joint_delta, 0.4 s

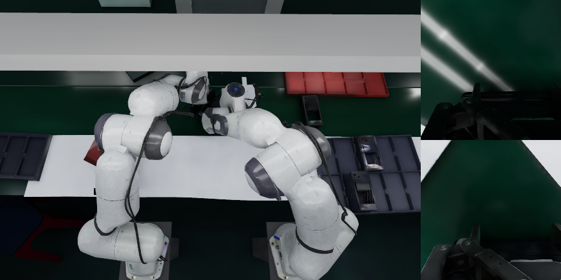R joints 45 33 -17 -117 27 154 -39, 548 -22 20, 8 9 -99, -70 71 0, 85. L joints -7 43 -13 -96 3 136 115, 621 70 15, -9 -9 -99, 71 -71 0, 86. Camera 2 39 1184, 36 0 -93, 1 -100 0

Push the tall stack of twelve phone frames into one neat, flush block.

R492521504524503502498500 L507509495511496490513499
